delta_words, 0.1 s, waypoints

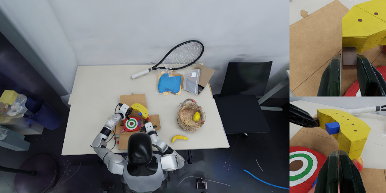R -15 1075 428, -40 15 90, 91 -2 41, 0. L -116 1086 519, 53 52 67, 78 0 -62, 16. Camera 1174, -1 86 50, 100 1 0

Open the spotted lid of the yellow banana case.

R down 1 tipaway 0 L right 14 up 8 tipaway 1 cw 2 close 16
